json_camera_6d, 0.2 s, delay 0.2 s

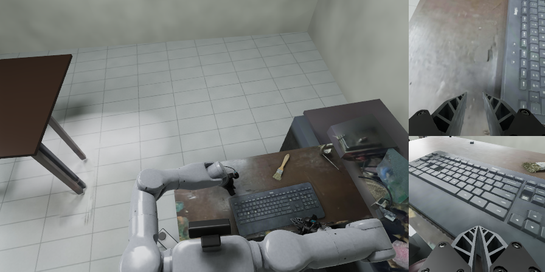R 441 422 1208, -53 -11 84, 72 -58 38, 0. L 147 270 1277, 42 39 82, 37 75 -55, 21. Camera 1266, -3 -57 -82
{"right": {"position": [0.441, 0.422, 1.208], "rotation": [-0.446, -0.808, -0.385, 0.721, -0.579, 0.380], "gripper": 0.000}, "left": {"position": [0.147, 0.270, 1.277], "rotation": [0.831, -0.530, -0.172, 0.367, 0.753, -0.547], "gripper": 0.021}}

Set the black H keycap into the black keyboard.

{"right": {"position": [0.441, 0.422, 1.208], "rotation": [-0.446, -0.808, -0.385, 0.721, -0.579, 0.380], "gripper": 0.000}, "left": {"position": [0.110, 0.183, 1.354], "rotation": [0.739, -0.669, -0.075, 0.559, 0.672, -0.486], "gripper": 0.025}}
